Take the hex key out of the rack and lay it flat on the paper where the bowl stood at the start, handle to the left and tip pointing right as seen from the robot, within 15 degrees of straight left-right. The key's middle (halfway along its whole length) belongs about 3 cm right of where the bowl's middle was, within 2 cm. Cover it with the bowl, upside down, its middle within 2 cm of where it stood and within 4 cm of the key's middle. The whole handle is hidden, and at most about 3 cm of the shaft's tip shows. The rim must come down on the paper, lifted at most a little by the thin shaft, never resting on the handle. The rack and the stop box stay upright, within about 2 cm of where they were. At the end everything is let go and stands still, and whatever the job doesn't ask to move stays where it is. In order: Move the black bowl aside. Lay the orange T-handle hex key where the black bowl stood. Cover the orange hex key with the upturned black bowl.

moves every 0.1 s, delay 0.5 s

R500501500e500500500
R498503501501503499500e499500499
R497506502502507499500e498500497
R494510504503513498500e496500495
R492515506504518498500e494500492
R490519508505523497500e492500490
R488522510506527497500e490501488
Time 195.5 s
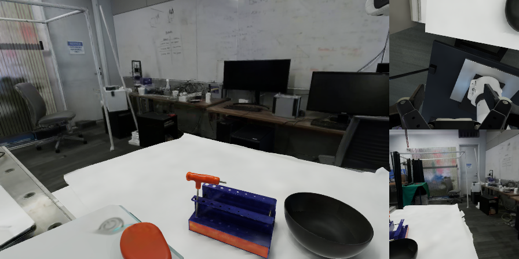C519 R570527291510595471553519583088e671452260

R487525510506531496500e488501486
R487527512507534496500e487501485
R487530514507537496500e486501485
R488532516507540497500e486502484
R490533518507542497500e485502484
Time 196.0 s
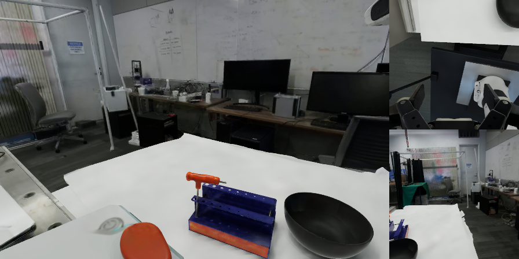C519 R569531293508596474567514573088e670452259

R492534520507544497500e484502483
R494535521507546497500e483503483
R496536523507547498500e482503484
R499536525507548498500e482503485
R501536526507548499500e482503485
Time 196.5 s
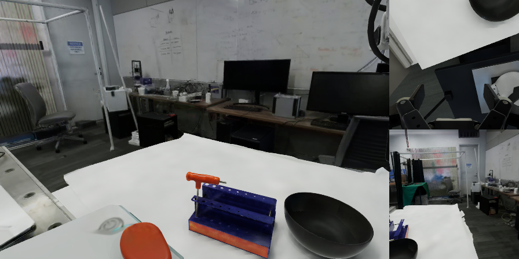C519 R565542299504598481592504539088e665452255

R504535526507548499500e481503486
R506534527507547500500e481504486
R508532527507546500500e481504487
R510530526507544501500e481504488
R512528525507542501500e482504490
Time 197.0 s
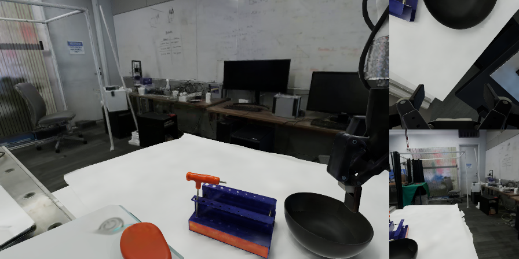C519 R563555307499599490598499483088e659452250

R513526524506540502500e483504491
R513524522506537502500e484504492
R513521521505534503500e484503493
R513518519505531503500e486503493
R512516516505527503500e487503494
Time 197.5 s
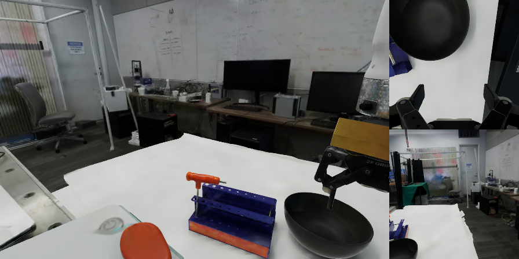C519 R566567317497600501573502432088e652453247

R510513513504522502500e489503495
R507510510503517502500e491503495
R504506507502512502500e493502496
R502503505501508502500e495502497
R500502503501505501500
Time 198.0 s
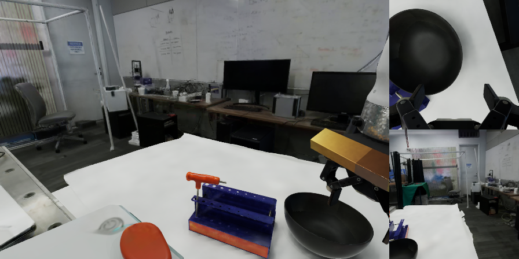C519 R571575325498600509538509408088e647454245

R499501502501504501500
R499501501501503501500
R499501501501503501500
hold
hold
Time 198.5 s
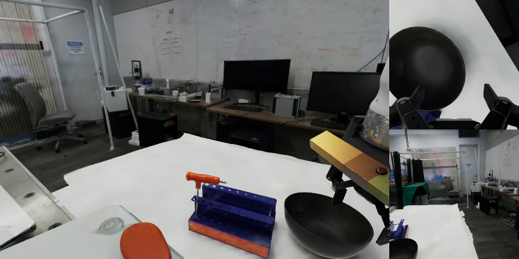C519 R574578328498599512523512404088e645454245

hold
hold
hold
hold
hold
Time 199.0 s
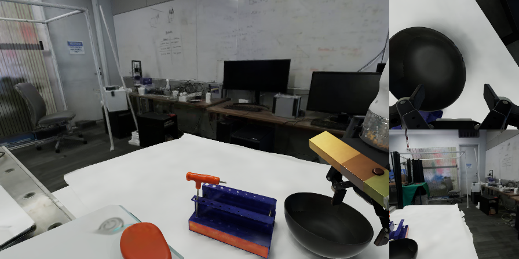C519 R573579328498599513520513403088e644454244

hold
hold
hold
hold
hold
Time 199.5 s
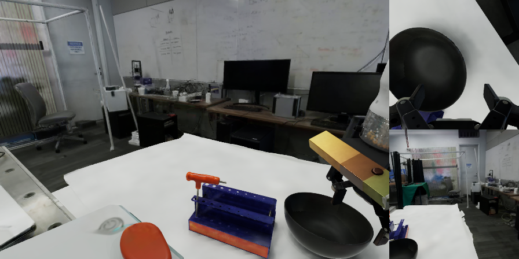C519 R574579329498599513520513403088e644455244

R502506495499500500476
R504513491499500500476
R505519489499500500468
R504522488500499500478
R501524491500499500478
R499525493499499501487
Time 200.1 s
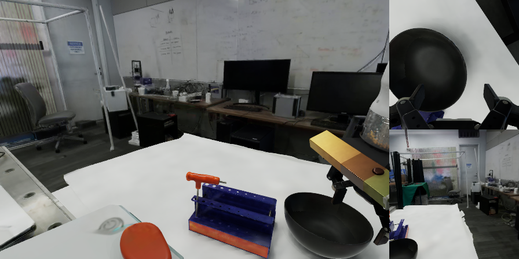C519 R574579329498599514520514403087e644455244

R497522495498500501490
R496518497
R495514498
R495511499
R496509499
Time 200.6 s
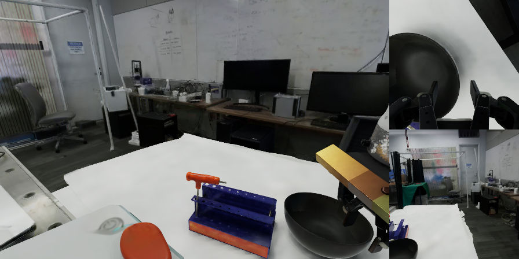C519 R576584326499599515520515403049e643455244

R496507499e492498508
R496505499e493499505
R496504499
R495502500499498500460
R495500500499498501460
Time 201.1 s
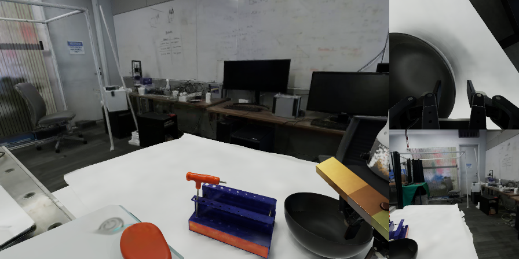C519 R576589325498599514519514403042e641453249

R495500500499498501462
R495500500499498501472
R496500500499499500482
R498500500499499500492
R499498499499499500495
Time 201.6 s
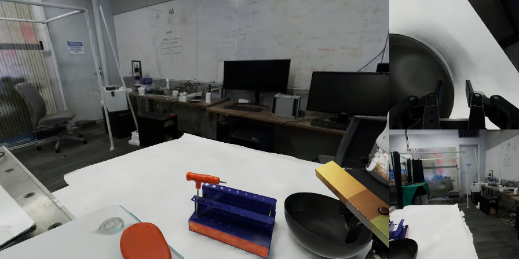C519 R576591325499599514519514403033e639453250

R500495499499500500495
R501488499499500500495
R501482498e511509474
R502477499e513511469
R502474499
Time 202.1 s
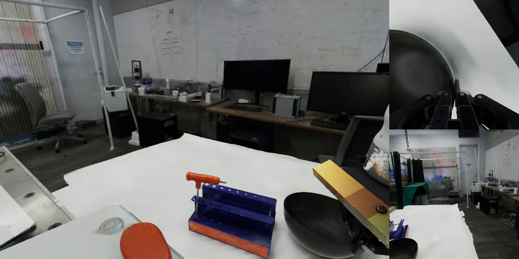C519 R575591325498599514520514403005e639453251

R503478500
R504484499
R504489498
R505492497
R505493497
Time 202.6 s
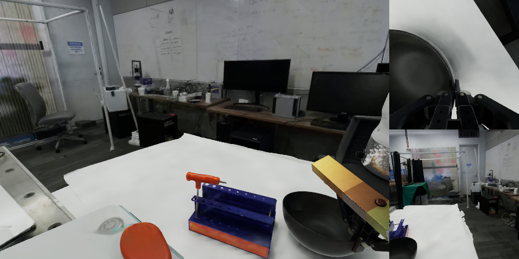C519 R574588325497599512520512403005e639453249

R504493497
R504494498
R503496499
R503498499
R503501500
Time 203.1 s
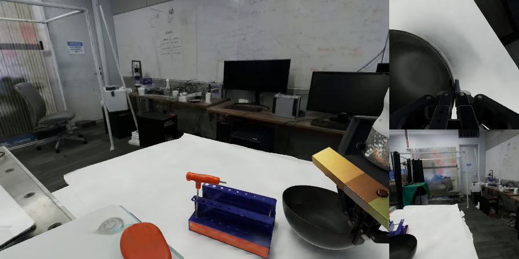C519 R574585326497599513520513403005e641455244

R503502500
R502502500
hold
hold
hold
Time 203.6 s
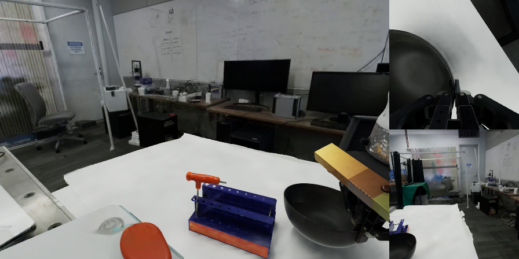C519 R575583325497599513520513403005e643456242

hold
R502500510
R505500519
R509501531
R511502541
R512502548
R510502551
R506502552
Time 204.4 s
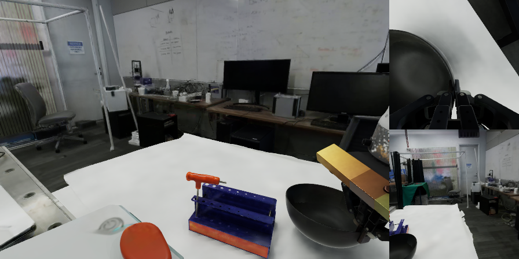C519 R576583325498599513520513403005e642456242

R503503552
R499503553
R496504553
R492505552
R490506549499497501496
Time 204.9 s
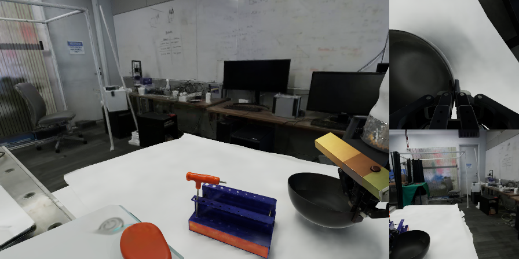C519 R582583339498599514518514403005e638454248

R488507536499497501495
R487508530
R487509526
R487508522
R487509520
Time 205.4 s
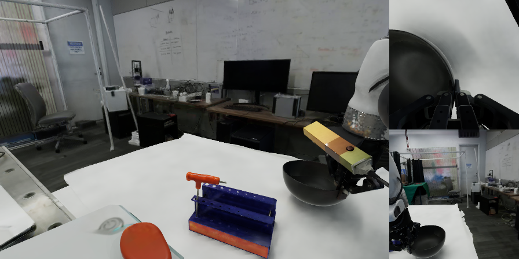C519 R585583357499599514518514403005e633450264

R488510518
R488509515
R488510513
R488509511
R487509510
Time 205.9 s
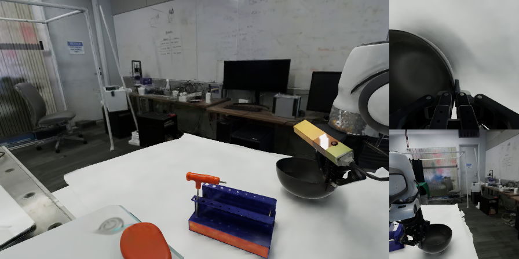C519 R585585366499599512520512403005e633449278

R487508508
R487508506
R487506505501500503496
R488504504
R489503503
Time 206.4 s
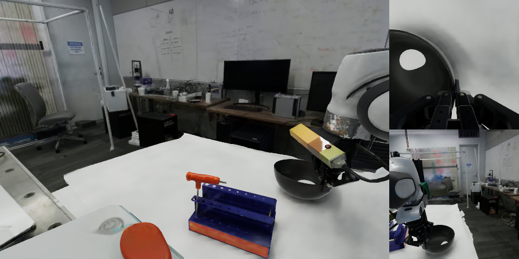C519 R585588370500599512520512403005e635449286

R490502502
R490502502
R490502502
R491502501
R493502501
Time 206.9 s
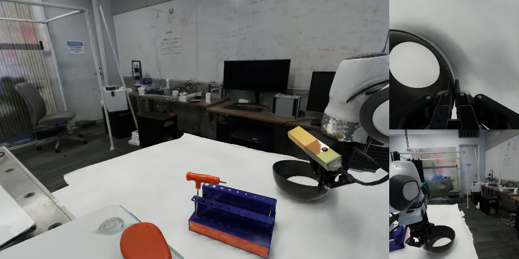C519 R585590371500599513520512403005e637450291

R496501500
R498501499
hold
R501501498
R501501498
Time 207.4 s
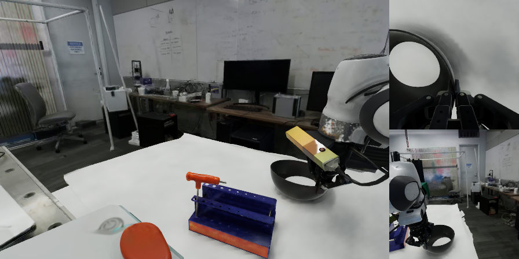C519 R583591371498599513520513403005e637450293

R501501498
R501501498
R501501498
R501501498
R501501498
R501501498
R501501498500500500529
R501501498500500500529
R501500499500500500526
R501497503501500500517
R500483503501500500508
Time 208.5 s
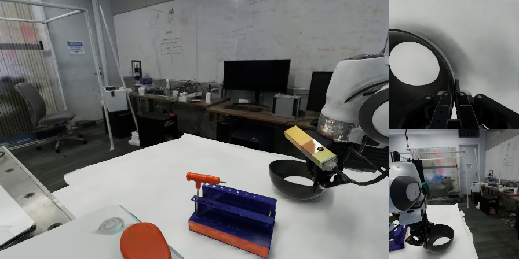C519 R582591372497599513520513403005e638450294

R499471502
R495461500499497501500
R492454499498495501500
R483456499495491505500
R475461500491489509500
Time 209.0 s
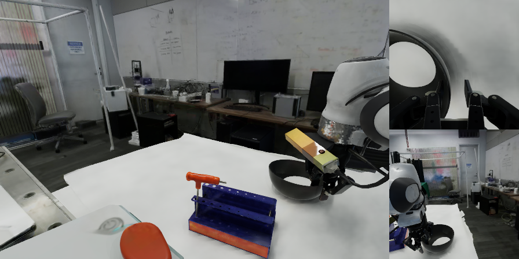C519 R582592370497599512520512403035e638450293

R468470500487486512500
R463477501484485515500
R458482501483484517500
R454484501481484518500
R452485501480483519500
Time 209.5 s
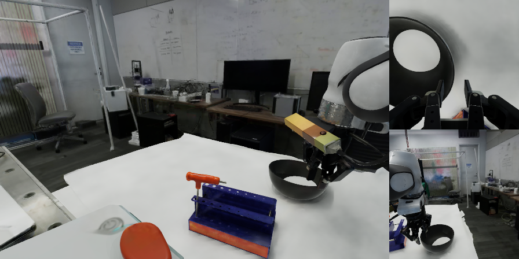C519 R578581370491599508524510403035e634449284

R451485502480483520500
R451485503480483520505
R452485504480484520505
R451486504480484520500
R450488505480484519500
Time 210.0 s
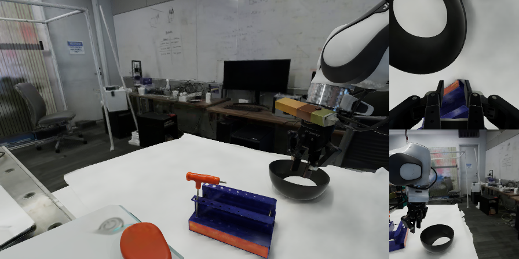C519 R565574369476597490540500408035e637450291

R449491505480484519500
R449495505480484518500
R450500507481483517500
R452504508482483517500
R452506510482483516500
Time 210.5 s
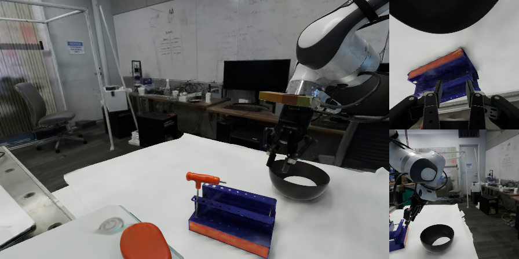C519 R549570368461585465559493419040e641456311

R453508510483483516500
R454509511483483515500
R457510511485484514500
R469511512489488510500
R474512510491489507500
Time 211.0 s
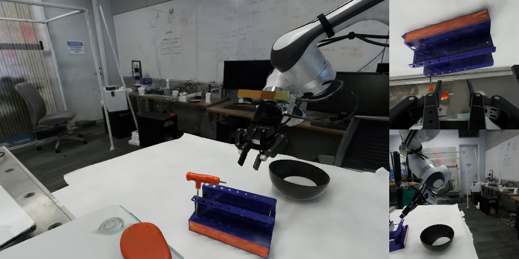C519 R530567367453565440574493433040e641472334

R479511508493490506500
R482510506494491505500
R485511503496493503500
R490512501498494501500
R494511499499495500500
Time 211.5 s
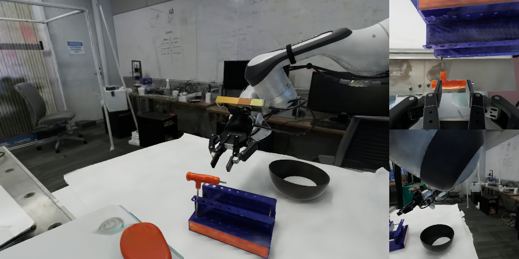C519 R514567367454542422585498448040e633496350

R497510499500495499500
R499509498501496499500
R500510497501497498500
R501510495501497498500
R502510496501497498500
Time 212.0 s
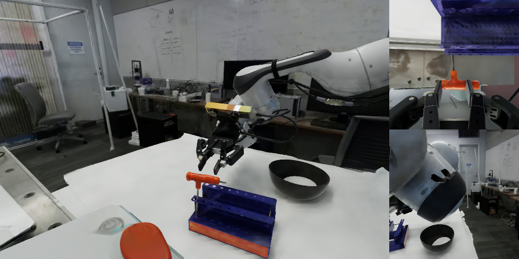C519 R506569366456532416589500454040e624509352

R503509498502497498500
R503509499502498498500
R504508500502498498500
R504508500502498498500
R504508500502498498500
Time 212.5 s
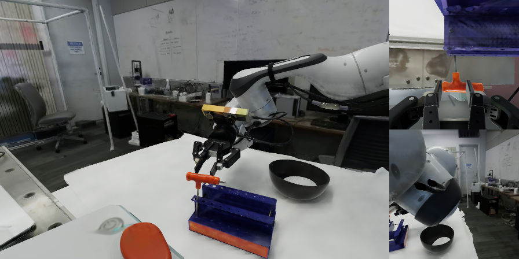C519 R504570365457531415589501455040e622512352

R503508500501498498500
R503506500
R502504501
R502502502
R501500502
hold
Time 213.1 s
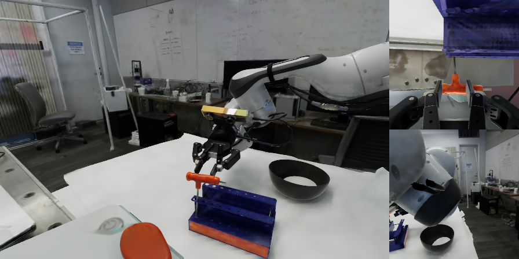C519 R504571364458532415590501456040e622512352

hold
hold
hold
hold
R496503492
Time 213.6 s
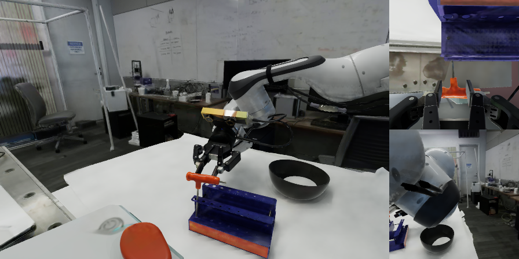C519 R505572364460533415590500457040e621513352

R492505484
R489508476
R486510471
R486509473
R488506476
R492502482501503501500
R494498487501503502500
